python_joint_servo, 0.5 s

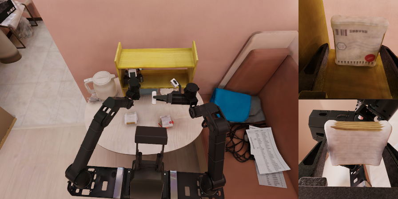R joints 19 113 -54 -62 71 57, 352 -43 246, 2 100 0, 50 -1 -87, 73. L joints -30 139 -91 -50 40 -3, 590 103 199, 99 17 -1, 17 -99 1, 72. Camera -182 -47 1010, 57 4 -82, 4 -100 -2
right.servo_j([0.326, 1.980, -0.935, -1.078, 1.239, 0.993])
right.gripper.move(0.073)
left.servo_j([-0.525, 2.424, -1.580, -0.880, 0.704, -0.048])
left.gripper.move(0.072)

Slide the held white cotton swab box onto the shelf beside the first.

right.servo_j([0.339, 1.982, -0.942, -1.072, 1.222, 0.991])
right.gripper.move(0.032)
left.servo_j([-0.635, 2.260, -1.255, -1.026, 0.814, -0.058])
left.gripper.move(0.071)
